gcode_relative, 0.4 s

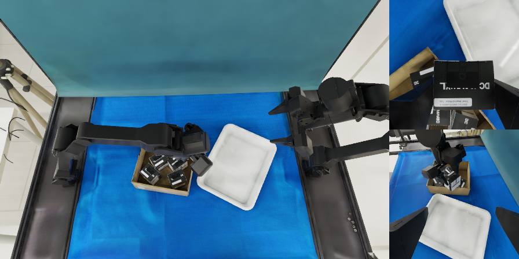R 30 -235 322, 10 78 -62, 99 -13 -1, 86. L 38 -12 138, 28 -36 -89, -78 -62 1, 57. Camera -280 -5 940, 45 -1 -89, -4 -100 -1

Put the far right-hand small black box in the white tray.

T1 G91 G1 X0.3 Y-0.1 Z-0.4 A0.2 B0.2 C-0.2 S86.0
T2 G91 G1 X-28.6 Y-58.4 Z-15.1 A-0.5 B-0.7 C-26.6 S53.1
